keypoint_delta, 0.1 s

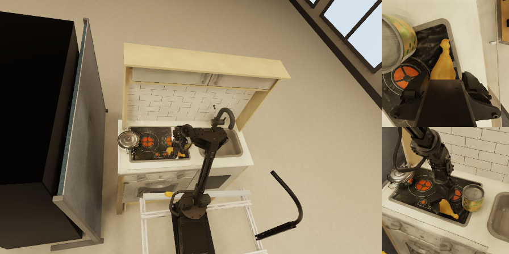R 146 863 511, 1 100 -2, -8 -2 -100, 56. Camera 968, 20 78 60, 97 -25 0

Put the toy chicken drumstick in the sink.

R501517500500500502498500502
